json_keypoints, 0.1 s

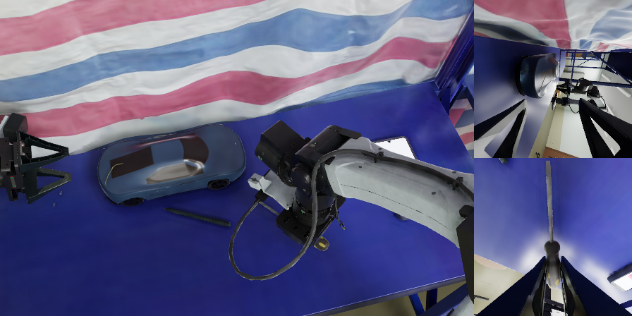R 251 -170 56, -1 -1 -100, 61 -80 0, 23. L 445 211 106, 3 -97 -25, 2 -25 97, 78. Camera -22 10 833, 49 -11 -86, -23 -97 0
{"right": {"points": [252.8, -169.0, 175.7, 238.3, -153.0, 55.7, 264.4, -187.2, 55.7]}, "left": {"points": [441.0, 327.6, 135.2, 445.9, 199.3, 152.9, 443.9, 223.5, 58.2]}}

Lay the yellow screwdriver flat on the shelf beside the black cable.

{"right": {"points": [259.0, -140.6, 177.0, 250.1, -136.6, 57.0, 267.0, -147.3, 57.1]}, "left": {"points": [441.0, 327.6, 135.2, 445.9, 199.3, 152.9, 443.8, 223.5, 58.0]}}
